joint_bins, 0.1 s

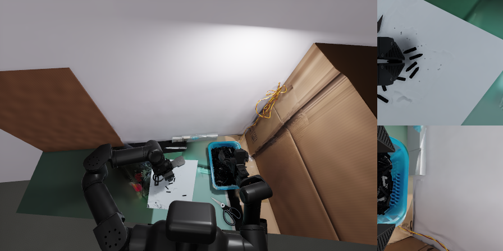R joints 2 -14 -8 -145 -32 83 -10, 484 -231 145, 79 13 -60, 17 -99 1, 108. L joints -87 43 -100 -112 122 73 42, 311 128 34, 0 0 -100, -86 -51 0, 5. Camera 71 12 1225, 46 2 -89, 7 -100 2

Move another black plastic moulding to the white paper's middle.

128 128 128 128 128 128 128 255 131 127 128 129 124 127 127 0
